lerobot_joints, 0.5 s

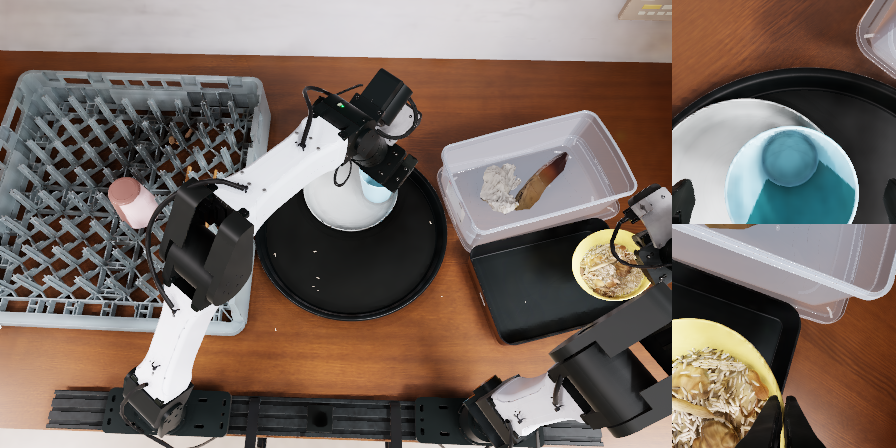R joints -55 95 72 -50 -29 -86, 272 -500 154, 55 5 -84, 51 -81 28, 4. L joints -38 130 115 -50 0 1, 428 -91 121, 33 -27 -90, -64 -77 0, 93. Camera -47 -32 912, 40 2 -92, 3 -100 -1
{"right_j1.pos": -55.3, "right_j2.pos": 94.6, "right_j3.pos": 72.3, "right_j4.pos": -49.8, "right_j5.pos": -28.7, "right_j6.pos": -86.2, "right_grip.pos": 5, "left_j1.pos": -38.0, "left_j2.pos": 129.9, "left_j3.pos": 115.2, "left_j4.pos": -49.7, "left_j5.pos": -0.3, "left_j6.pos": 1.2, "left_grip.pos": 100}

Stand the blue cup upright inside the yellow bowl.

{"right_j1.pos": -47.7, "right_j2.pos": 76.9, "right_j3.pos": 51.5, "right_j4.pos": -27.9, "right_j5.pos": -11.3, "right_j6.pos": -86.4, "right_grip.pos": 0, "left_j1.pos": -38.2, "left_j2.pos": 131.3, "left_j3.pos": 108.4, "left_j4.pos": -43.3, "left_j5.pos": -0.5, "left_j6.pos": 0.8, "left_grip.pos": 66}
